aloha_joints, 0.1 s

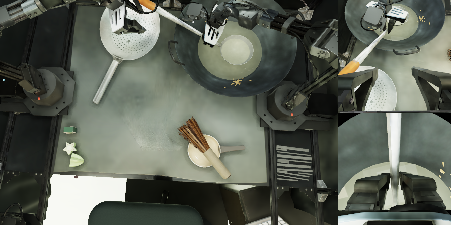R joints -38 3 21 6 52 -26, 226 -143 109, 7 25 -97, 97 -24 0, 12. L joints 26 -14 9 -15 57 25, 161 79 306, 9 -66 -75, -99 -14 1, 54. Camera -284 -27 1012, 22 1 -98, 6 -100 1
[0.462, -0.243, 0.150, -0.259, 0.994, 0.444, 1.00, -0.660, 0.049, 0.373, 0.108, 0.911, -0.455, 0.23]

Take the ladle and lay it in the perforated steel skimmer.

[0.462, -0.243, 0.150, -0.259, 0.994, 0.444, 1.00, -0.624, 0.081, 0.222, 0.058, 1.122, -0.428, 0.00]
